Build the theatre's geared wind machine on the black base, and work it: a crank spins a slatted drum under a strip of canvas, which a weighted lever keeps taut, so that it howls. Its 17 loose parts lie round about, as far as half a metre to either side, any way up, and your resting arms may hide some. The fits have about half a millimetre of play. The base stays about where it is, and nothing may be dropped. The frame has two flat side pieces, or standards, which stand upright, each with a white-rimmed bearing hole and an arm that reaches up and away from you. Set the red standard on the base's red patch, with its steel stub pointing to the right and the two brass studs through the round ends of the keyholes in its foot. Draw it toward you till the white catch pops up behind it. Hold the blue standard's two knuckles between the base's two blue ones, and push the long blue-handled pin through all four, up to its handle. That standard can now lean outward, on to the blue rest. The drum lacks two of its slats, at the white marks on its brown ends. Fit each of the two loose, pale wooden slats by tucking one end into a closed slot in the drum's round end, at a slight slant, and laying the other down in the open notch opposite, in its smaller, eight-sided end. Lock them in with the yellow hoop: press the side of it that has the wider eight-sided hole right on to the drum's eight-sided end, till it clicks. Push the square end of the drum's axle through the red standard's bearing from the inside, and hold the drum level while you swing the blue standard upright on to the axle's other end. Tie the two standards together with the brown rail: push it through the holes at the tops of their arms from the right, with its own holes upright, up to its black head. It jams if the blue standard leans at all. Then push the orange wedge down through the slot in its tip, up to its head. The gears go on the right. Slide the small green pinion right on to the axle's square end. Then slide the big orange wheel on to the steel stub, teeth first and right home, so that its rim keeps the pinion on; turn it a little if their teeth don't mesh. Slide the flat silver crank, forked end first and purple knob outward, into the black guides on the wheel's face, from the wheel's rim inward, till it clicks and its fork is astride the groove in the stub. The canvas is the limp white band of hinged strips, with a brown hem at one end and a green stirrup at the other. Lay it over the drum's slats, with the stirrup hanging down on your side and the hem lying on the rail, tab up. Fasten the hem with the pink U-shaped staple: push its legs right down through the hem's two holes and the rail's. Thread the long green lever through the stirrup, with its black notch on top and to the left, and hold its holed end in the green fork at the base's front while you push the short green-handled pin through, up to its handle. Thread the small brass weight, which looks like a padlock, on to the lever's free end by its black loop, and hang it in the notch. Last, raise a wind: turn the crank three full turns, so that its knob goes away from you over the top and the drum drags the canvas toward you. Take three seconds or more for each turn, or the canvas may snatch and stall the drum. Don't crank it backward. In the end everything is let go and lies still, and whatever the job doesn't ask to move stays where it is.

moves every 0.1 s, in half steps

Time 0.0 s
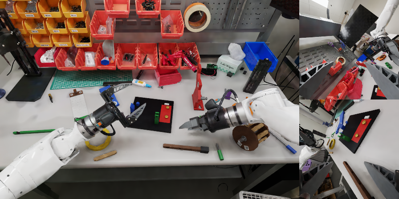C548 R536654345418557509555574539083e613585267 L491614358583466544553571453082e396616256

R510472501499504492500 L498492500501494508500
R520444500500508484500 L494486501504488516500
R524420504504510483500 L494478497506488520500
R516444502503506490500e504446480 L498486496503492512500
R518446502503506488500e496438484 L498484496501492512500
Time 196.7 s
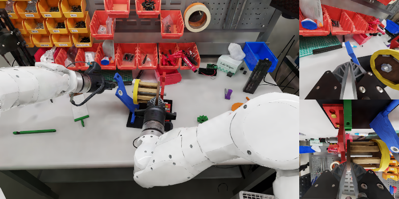C548 R509628369511518598401498512009e551558285 L463639393551563559585471457000e430548283

R510502501
R512500499
R510502499
R508502501
R508500501
R508500501
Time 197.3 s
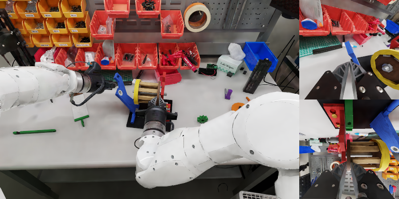C548 R510628369511518598401498511009e552557285 L463639393551563559585471457000e430548283

R506502501
R504502500
R504502500
R500500500
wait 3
R502500500
R504498502
R506500501
R510500501
R508500501
R508500501
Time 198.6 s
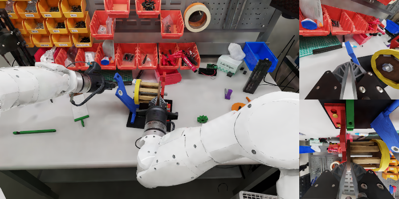C548 R510628369511518598401498511009e552557285 L463639393551563559585471457000e430548283

R506500501
R506500501
R506500501
R506500501
R506500501
R506500501
R506500499498506498492
R504498500498508498492
R504498500500506498492
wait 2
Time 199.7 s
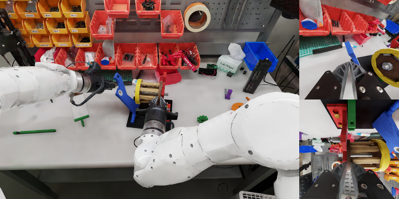C548 R511628369514518597401499514009e551557285 L463639393551563559585471457000e431548283

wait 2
L504496500
L510492499
L512490499
L512492499
L512492497
L512492497
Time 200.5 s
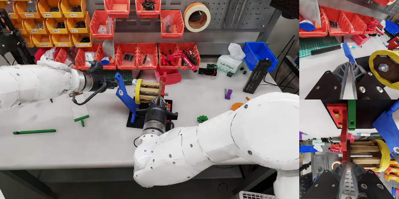C548 R511628369514518597401499515009e551557285 L466637393551563559586471457000e431546282

L512492499
L512492499
L512492499
L512492499
L512492497
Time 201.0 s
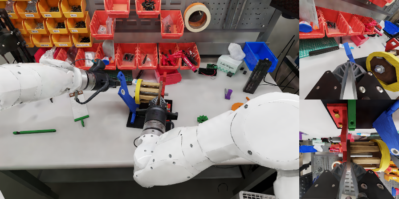C548 R511628369514518597401499515009e551557285 L468635392551563559586471457000e432545281

L512492497
L514492499
L514492499
L514494499
L512494497
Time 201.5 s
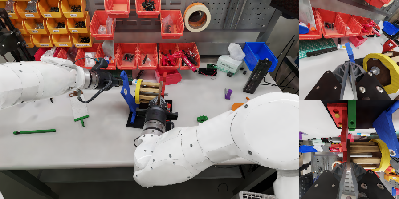C548 R511628369514518597401499515009e551557285 L471633392551563559586471457000e434544281

L514494497
L512494499
L514494499
L514494497
L514494497
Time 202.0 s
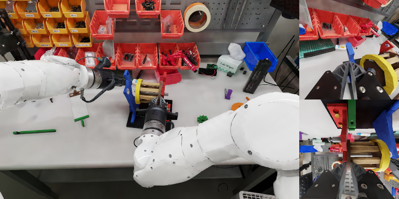C548 R511628369514518597401499515009e551557285 L474632391551563559585471457000e435543280

L512496499
L514496499
L514496497
L514496497
L514494499
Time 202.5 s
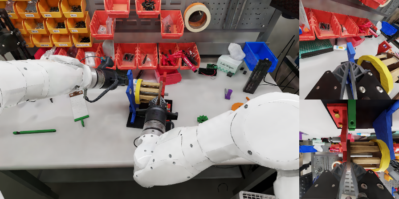C548 R511628369514518597401499515009e551557285 L477631391551563559586471457000e436542280

L514494499
L514496499
L514498497
L510498497
L510498499
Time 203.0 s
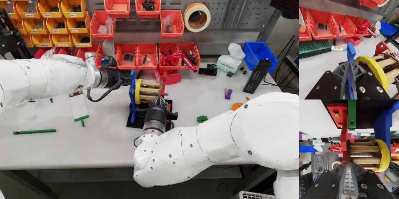C548 R511628369514518597401499515009e551557285 L480631391551563559585471457000e437541280

L514496499
L516496496
L514496499e492500497
L512498499e492502499
L514498499
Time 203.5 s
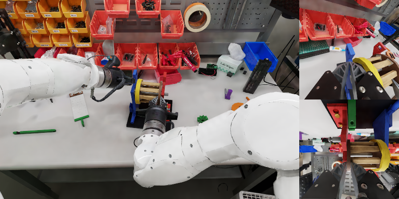C548 R511628369514518597401499515009e551557285 L483630390551563559586471457000e437541279

L512500497
L510500497
L506502497
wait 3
L496500500
L490500501
